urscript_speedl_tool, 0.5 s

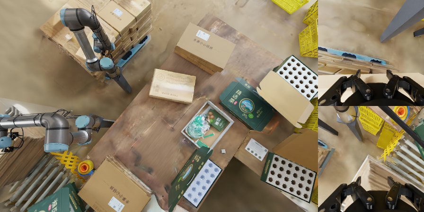R -1147 1076 -115, -12 99 -3, -9 -5 -99, 87. L -673 1510 948, -2 100 -2, -46 -3 -89, 87. Camera 1547, 0 99 16, 100 0 0

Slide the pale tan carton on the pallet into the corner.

speedl(in_tool([0.000, 0.000, 0.000, 0.00, 0.00, 0.00]), a=5) # right
rq_move(2) # right
speedl(in_tool([-0.114, 0.009, -0.008, 0.00, 0.00, 0.05]), a=5) # left
rq_move(0) # left
